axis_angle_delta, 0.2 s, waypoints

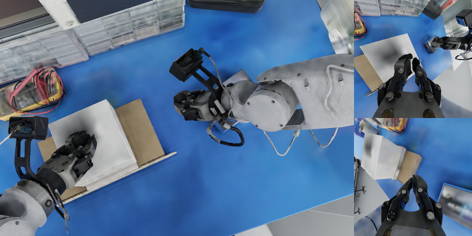R 409 -57 148, 35 65 -67, 48 -74 -47, 0. L 374 136 221, 54 -59 -60, -34 -81 49, 0. Camera 230 0 887, 20 -6 -98, -30 -95 0

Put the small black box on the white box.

right position: 0.5 -2.8 -0.5; rotation: -0.20 -0.02 0.98 0.6
left position: -0.2 -3.7 -0.3; rotation: 0.49 -0.72 -0.50 2.0
